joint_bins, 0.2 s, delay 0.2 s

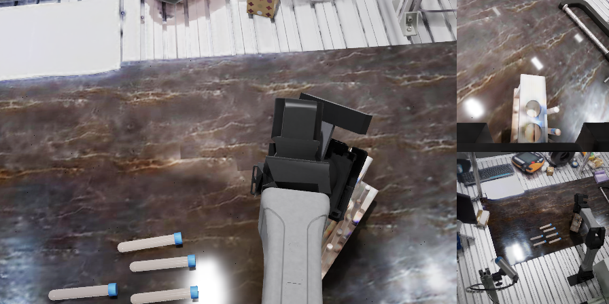R joints -12 119 99 -36 29 13, 463 -177 96, 37 -58 -73, -62 -74 26, 34. Camera 149 6 805, 50 -5 -86, -9 -100 0

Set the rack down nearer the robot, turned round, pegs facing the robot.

126 139 145 102 140 160 0
